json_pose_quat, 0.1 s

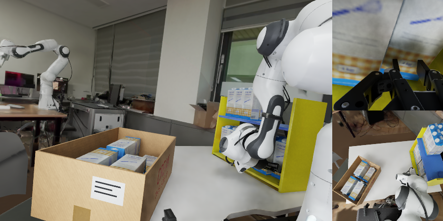R 476 -422 72, -1 -94 -33, -97 -8 25, 33. Camera -176 382 359, 96 -29 -7, -28 -95 12
{"arm": {"position": [0.476, -0.422, 0.072], "rotation": [0.461, 0.646, -0.499, 0.347], "gripper": 0.033}}

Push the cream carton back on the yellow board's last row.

{"arm": {"position": [0.477, -0.428, 0.067], "rotation": [0.461, 0.646, -0.500, 0.348], "gripper": 0.034}}
